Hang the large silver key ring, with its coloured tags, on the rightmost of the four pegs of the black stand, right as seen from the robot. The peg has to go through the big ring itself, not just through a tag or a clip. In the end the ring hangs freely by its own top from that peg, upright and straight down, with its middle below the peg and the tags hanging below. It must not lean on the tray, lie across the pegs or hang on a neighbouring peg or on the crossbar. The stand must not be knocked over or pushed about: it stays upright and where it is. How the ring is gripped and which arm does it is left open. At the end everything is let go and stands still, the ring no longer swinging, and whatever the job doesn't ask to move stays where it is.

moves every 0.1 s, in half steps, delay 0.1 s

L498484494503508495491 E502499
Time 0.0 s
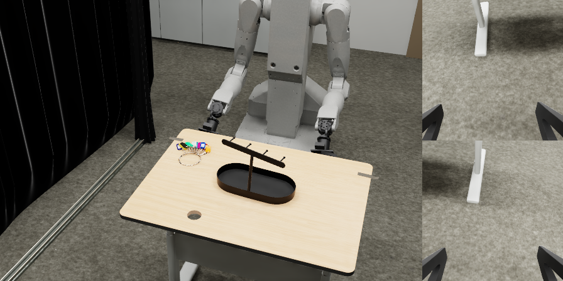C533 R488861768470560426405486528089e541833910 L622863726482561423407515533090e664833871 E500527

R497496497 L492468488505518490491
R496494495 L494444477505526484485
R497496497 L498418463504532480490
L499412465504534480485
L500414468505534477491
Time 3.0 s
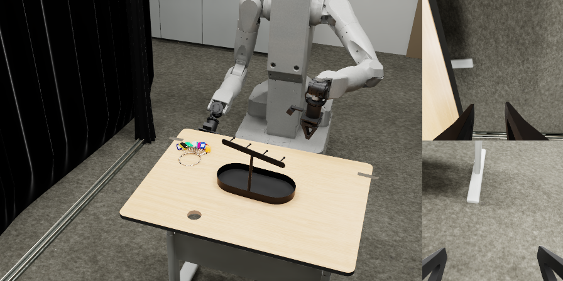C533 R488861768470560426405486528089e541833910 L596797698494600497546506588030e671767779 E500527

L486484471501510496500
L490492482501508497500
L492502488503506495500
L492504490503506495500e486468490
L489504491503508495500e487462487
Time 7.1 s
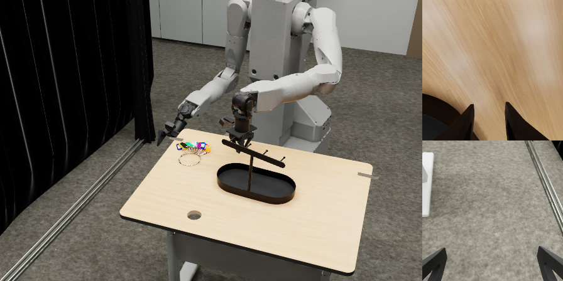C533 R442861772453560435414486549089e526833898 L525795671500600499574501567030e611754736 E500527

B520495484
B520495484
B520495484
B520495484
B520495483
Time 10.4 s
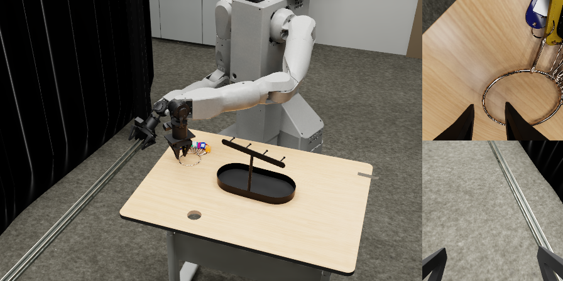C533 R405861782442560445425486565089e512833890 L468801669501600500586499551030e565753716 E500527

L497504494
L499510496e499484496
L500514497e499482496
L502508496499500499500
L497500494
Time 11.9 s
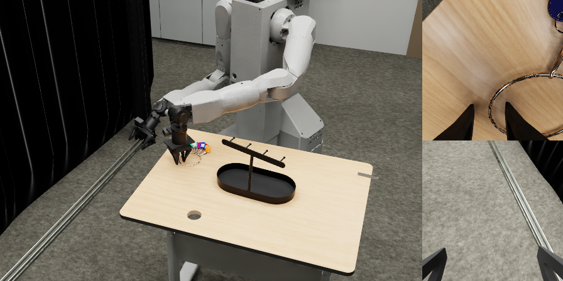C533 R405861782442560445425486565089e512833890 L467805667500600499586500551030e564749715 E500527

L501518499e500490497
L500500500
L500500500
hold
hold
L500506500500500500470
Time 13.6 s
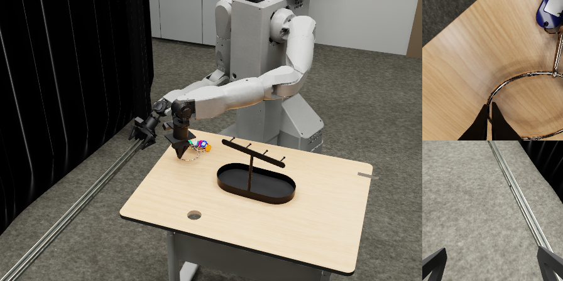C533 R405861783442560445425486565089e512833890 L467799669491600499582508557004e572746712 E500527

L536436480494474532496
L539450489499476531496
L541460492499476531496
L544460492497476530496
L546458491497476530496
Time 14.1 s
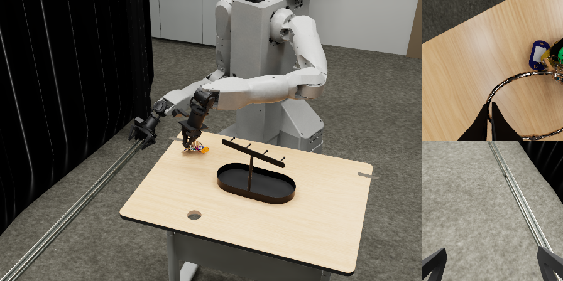C533 R405861783442560446425486565089e512833890 L474785666464593490562532572004e595745708 E500527

L547458489499476531496
L549460488499474531496
L551466488497474530496
L551470491497476530496
L550472492497478530496
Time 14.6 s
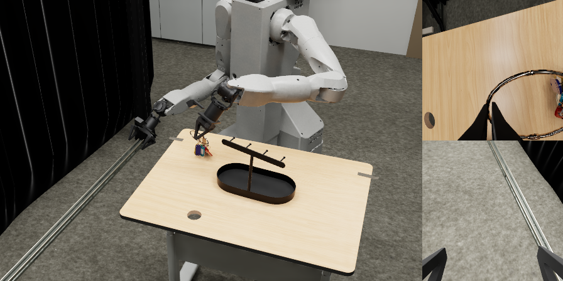C533 R405861783442560446425486565089e512833890 L483774663442579478533548582004e616750709 E500527

L553474489497476530496
L554476488499476528496
L556478490500476530496
L553478489497476530496
L554478488497476530496
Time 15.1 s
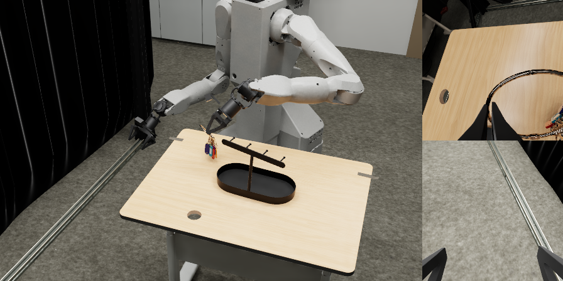C533 R405861783442560446425486565089e512833890 L494766660429559462501554584004e634755715 E500527

L554482488497476530496
L553482487497478530496
L551480488497478530496
L553482487497478530497
L552480485497476530497
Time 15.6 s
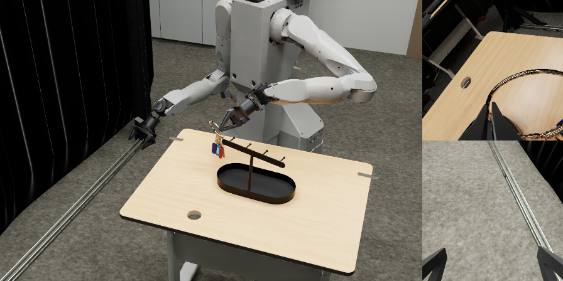C533 R405861783442560446425486565089e512833890 L507760656426538445468552579004e648757722 E500527

L552480482497476530497
L549480482497478530497
L549480479496478531497
L551480475496478531497
L548480475497478530497e521504516
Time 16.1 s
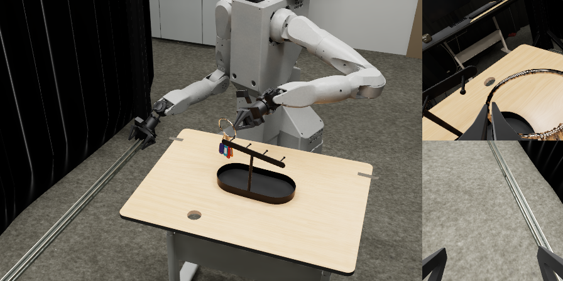C533 R405861783442560446425486565089e512833890 L519756650432516429439540568004e658754727 E500527

L541484476497480527497e514510512
L529488484498484521497
L520500487499490514497
L515492486498494510497
L516486485498496510497
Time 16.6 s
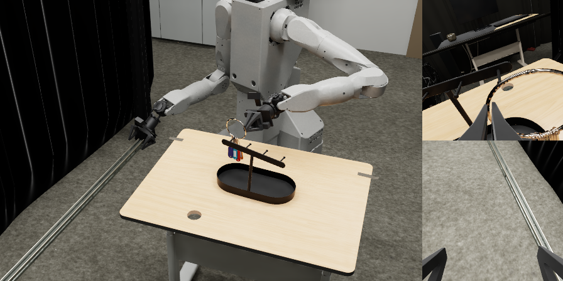C533 R405861783442560446425486565089e512833890 L528755646440504420424530558004e661755729 E500527

L513482485500496508497
L510484488498496504497
L509486489
L510484488
L512484484
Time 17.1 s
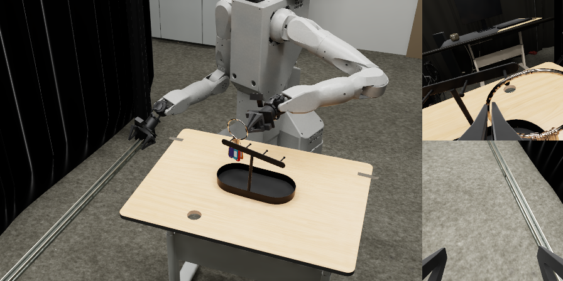C533 R405861783442560446425486565089e512833890 L530755644442502419422527557004e662755729 E500527

L512484484
L507486490
L503486494
L500486497
L502484496
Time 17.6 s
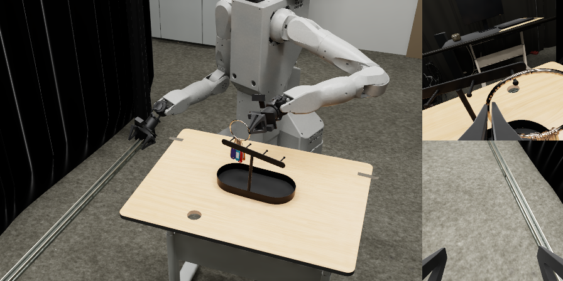C533 R405861783442560446425486565089e512833890 L531754642442502419422527556004e662754729 E500527

L500486497
L500486497
L501488499
L501494499
L501494499
L500496500
hold
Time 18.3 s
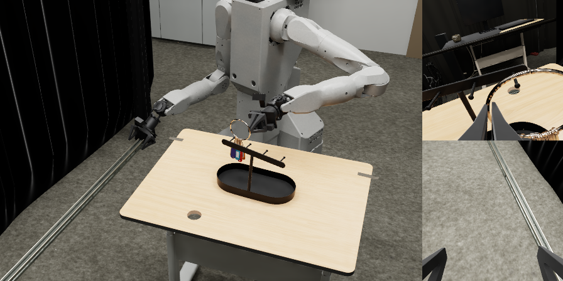C533 R405861783442560446425486565089e512833890 L531753642442502418422527556004e662754729 E500527

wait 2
L496504490500498500497
L492510480503496500497
L486516467506492497497
L476522465507490496497
L472520463506490497497
L472520466504492499497
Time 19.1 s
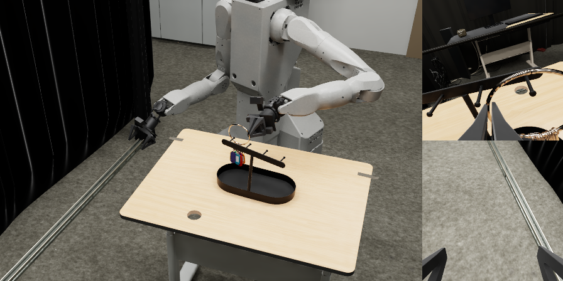C533 R405861783442560446425486565089e512833890 L530755635447505415419527552004e657760728 E500527

L480514481
L484518485
L486524485
L488522484
L491514490
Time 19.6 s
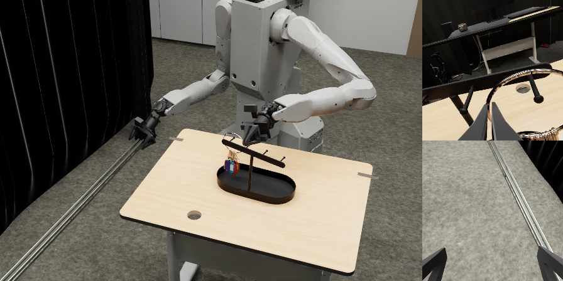C533 R405861783442560446425486565089e512833890 L526760629450507414418527550004e649766726 E500527

L489516497
L492518500
L492520500
L493518498
L494518500
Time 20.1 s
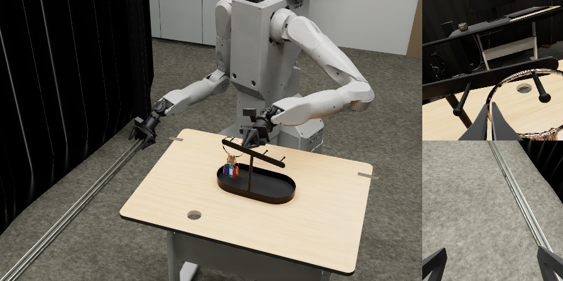C533 R405861783442560446425486565089e512833890 L525763628450507414418527550004e648768726 E500527

L496520501
L497514503
L497512503
L496510504
L496508504
L496508504
L497506503
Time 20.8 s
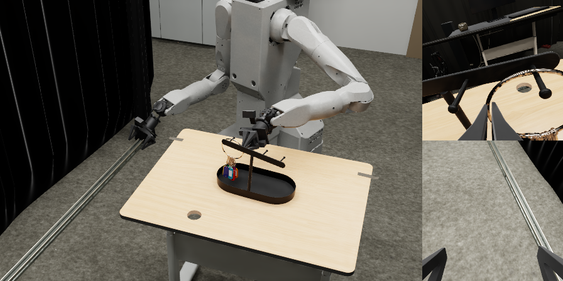C533 R405861783442560446425486565089e512833890 L524764627450506414418526550004e647769726 E500527

L499504501
hold
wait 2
L500502500500500500515
L500502500500500500515
L500502500501500499512
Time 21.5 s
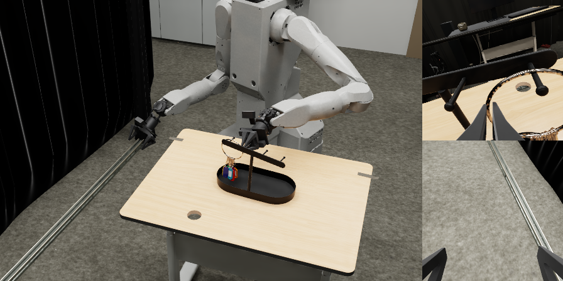C533 R405861783442560446425486565089e512833890 L524764627450506414418527550011e647769726 E500527

hold
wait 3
L508498512
L513496523
L522492542
L532486547
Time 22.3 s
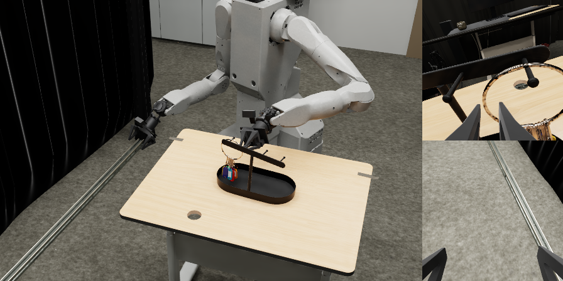C533 R405861783442560446425486565089e512833890 L525765631450507414418526550018e649768727 E500527

L526486534
L522488526
L517486525
L516488526
L515488522
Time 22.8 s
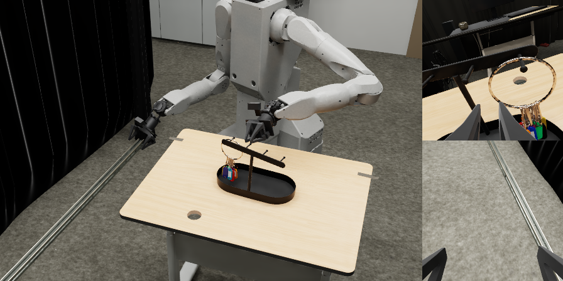C533 R405861783442560446425486565089e512833890 L530762638450508414418527550018e657762728 E500527

L514486515
L513484518
L515480522
L509486516
L506492503
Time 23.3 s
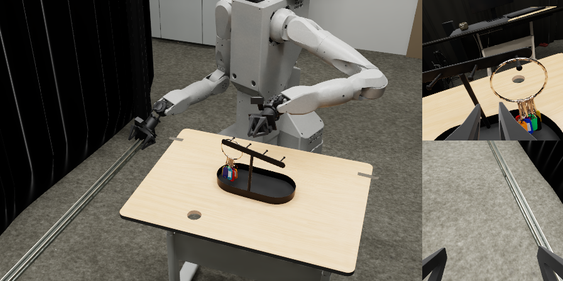C533 R405861783442560446425486565089e512833890 L533758643450508414418527550018e661756729 E500527

hold
hold
hold
hold
hold
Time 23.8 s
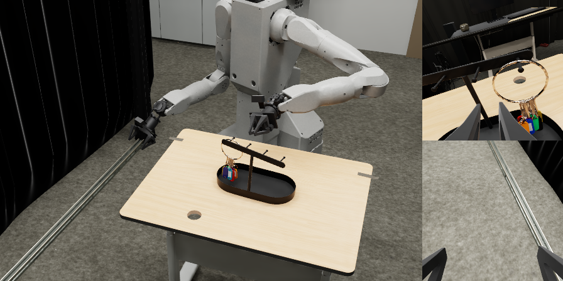C533 R405861783442560446425486565089e512833890 L534757643450507414418527550018e662755730 E500527

hold
hold
hold
hold
hold
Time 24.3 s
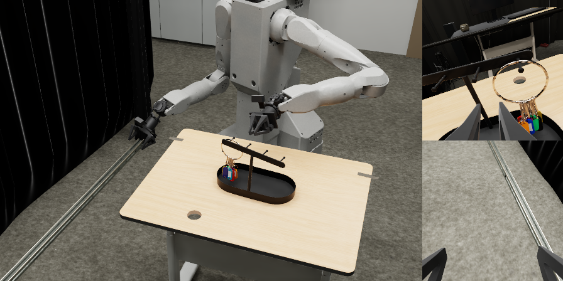C533 R405861783442560446425486565089e512833890 L534757643450507414418527550018e662755730 E500527

hold
hold
hold
hold
hold
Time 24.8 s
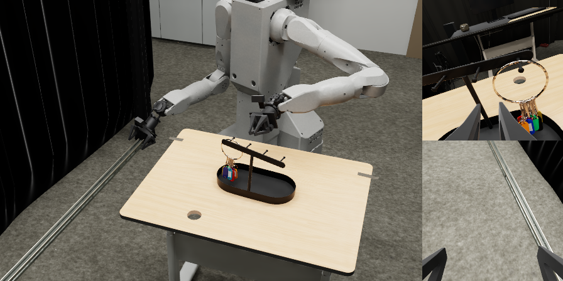C533 R405861783442560446425486565089e512833890 L534757643450507414418527550018e662755730 E500527

done
